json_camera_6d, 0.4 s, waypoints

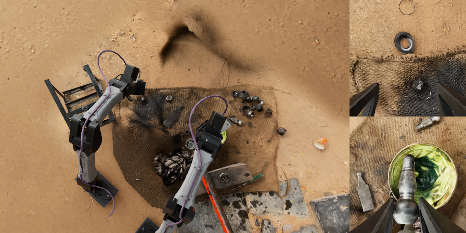R 161 62 905, 20 -10 97, 64 76 -6, 29. L -207 -154 1065, 6 -14 99, 99 11 -4, 70. Camera 1100, 0 -26 -97
{"right": {"position": [0.161, 0.062, 0.905], "rotation": [0.738, -0.638, -0.219, 0.643, 0.764, -0.058], "gripper": 0.029}, "left": {"position": [-0.207, -0.154, 1.065], "rotation": [0.099, -0.985, -0.144, 0.994, 0.106, -0.040], "gripper": 0.070}}

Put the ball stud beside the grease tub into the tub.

{"right": {"position": [0.169, 0.063, 0.887], "rotation": [0.697, -0.684, -0.215, 0.698, 0.716, -0.016], "gripper": 0.025}, "left": {"position": [-0.209, -0.179, 1.101], "rotation": [0.005, -0.991, -0.133, 1.000, 0.005, 0.003], "gripper": 0.069}}
